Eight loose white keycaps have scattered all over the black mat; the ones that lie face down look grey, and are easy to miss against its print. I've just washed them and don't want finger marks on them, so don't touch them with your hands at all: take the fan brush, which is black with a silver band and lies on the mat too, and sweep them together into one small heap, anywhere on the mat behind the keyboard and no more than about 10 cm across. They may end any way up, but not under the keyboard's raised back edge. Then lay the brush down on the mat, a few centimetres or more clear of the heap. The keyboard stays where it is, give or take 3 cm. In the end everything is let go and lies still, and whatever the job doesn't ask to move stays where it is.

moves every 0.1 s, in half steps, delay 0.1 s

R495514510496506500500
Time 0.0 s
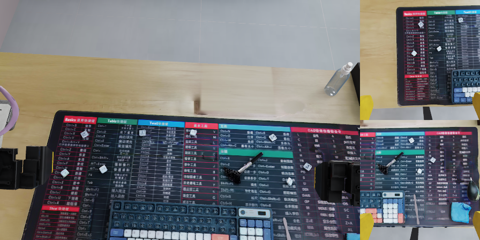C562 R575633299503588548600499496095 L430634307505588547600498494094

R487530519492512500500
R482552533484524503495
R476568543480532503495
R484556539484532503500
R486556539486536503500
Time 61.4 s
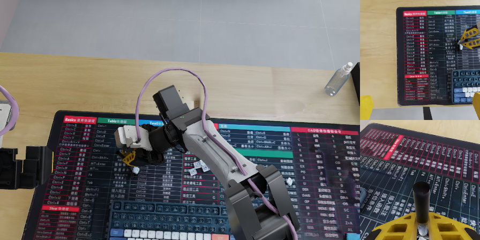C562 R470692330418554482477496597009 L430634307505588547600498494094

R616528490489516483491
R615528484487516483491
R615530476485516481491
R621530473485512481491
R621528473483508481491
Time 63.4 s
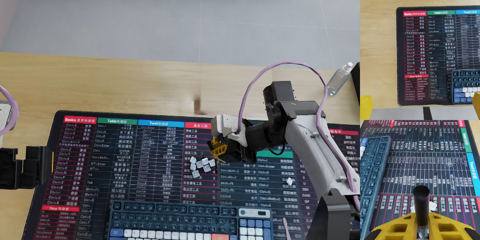C562 R521678330420560501501500600010 L430634307505588547600498494094

R580476458496516506491
R564472464498514506491
R562472468498514506491
R562476463496514508491
R576478458494516508491
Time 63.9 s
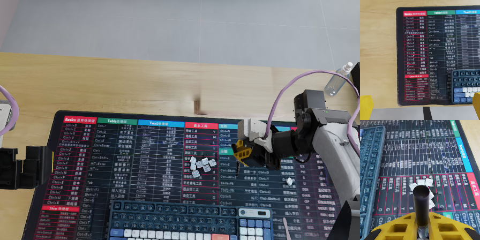C562 R535678328420560509511499599010 L430634307505588547600498494094

R558476463494514508491
R558474463496514508491
R558474459496512508491
R570476456494516508491
R554476461494514508491
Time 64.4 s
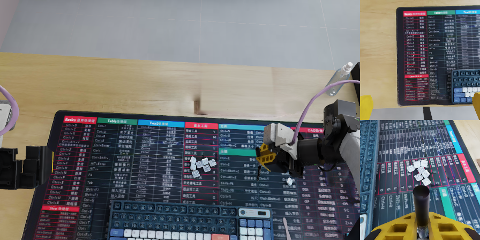C562 R551679326422560518521498598010 L430634307505588547600498494094

R552476459494514508491
R554478457494514508491
R566478456494516508491
R550478461492514508491
R550480461492514506491
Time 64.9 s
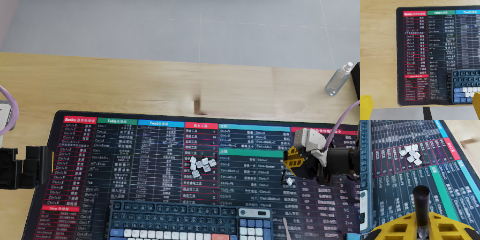C562 R564678324424559526531497595010 L430634307505588547600498494094

R552482465492514506491
R562484464492516504491
R552486469492514504491
R534506470492510508491
R515520473491504511491
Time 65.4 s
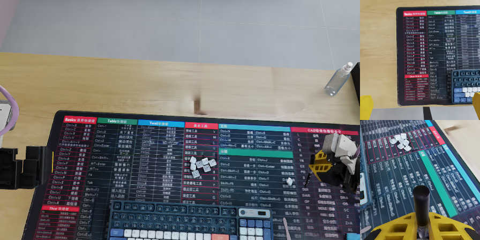C562 R577677321428560535540495591010 L430634307505588547600498494094

R509528475491504513491
R507526476491504513491
R507520476493506512491
R501516476493504512491
R495516478493504512491
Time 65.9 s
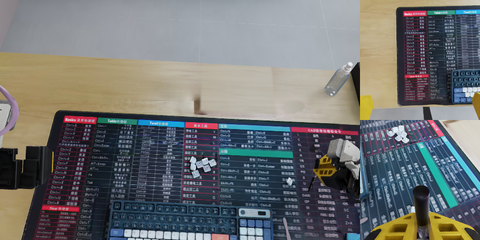C562 R581682320428559535541496591010 L430634307505588547600498494094

R493516478493504514491
R491518478493504514491
R493516480493504514491
R491510480495504514491
R491502482495504514491
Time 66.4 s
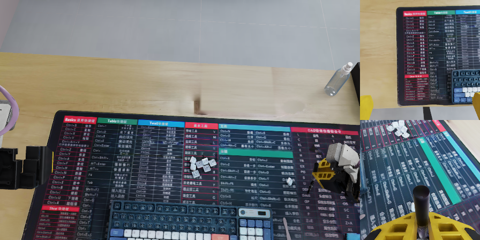C562 R581686320427559535540496591010 L430634307505588547600498494094

R489496481495504514491
R489494483493504514491
R489494483493504514491
R489494483493506514491
R489492483493506514491
